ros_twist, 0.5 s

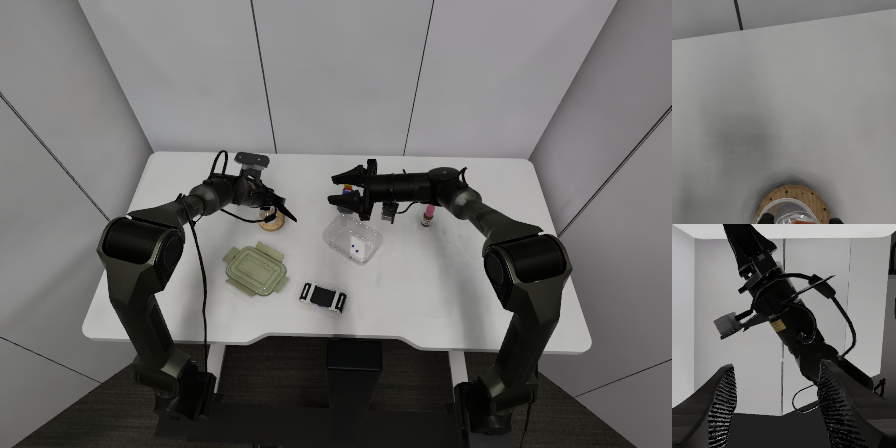R 364 12 255, 12 96 -26, -99 11 -5, 43. L 450 195 108, 54 -15 -82, -24 -97 2, 25. Camera -162 -14 910, 56 3 -83, 5 -100 0

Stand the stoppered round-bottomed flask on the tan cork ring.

right_twist: {linear: {x: 0.000, y: 0.000, z: 0.000}, angular: {x: 0.00, y: 0.00, z: 0.00}}
right_gripper: {position: 0.044}
left_twist: {linear: {x: -0.001, y: -0.002, z: -0.021}, angular: {x: 0.00, y: 0.00, z: 0.00}}
left_gripper: {position: 0.013}
